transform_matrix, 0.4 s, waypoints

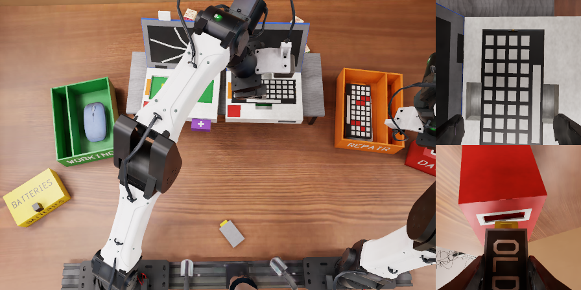R 271 -466 139, -15 -58 -80, 90 -42 13, 33. L 414 -64 159, 2 -46 -89, -100 4 -5, 71. Camera 24 27 902, 31 1 -95, -2 -100 -2
right matrix: 0.410 0.900 -0.151 0.271 0.702 -0.417 -0.578 -0.466 -0.583 0.131 -0.802 0.139; gripper: 0.033
left matrix: -0.055 -0.998 0.025 0.414 -0.887 0.038 -0.461 -0.064 0.459 -0.047 -0.887 0.159; gripper: 0.071

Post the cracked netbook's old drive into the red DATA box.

right matrix: 0.412 0.898 -0.156 0.272 0.706 -0.423 -0.568 -0.464 -0.576 0.124 -0.808 0.132; gripper: 0.000
left matrix: -0.055 -0.998 0.025 0.414 -0.886 0.038 -0.461 -0.064 0.459 -0.048 -0.887 0.159; gripper: 0.072
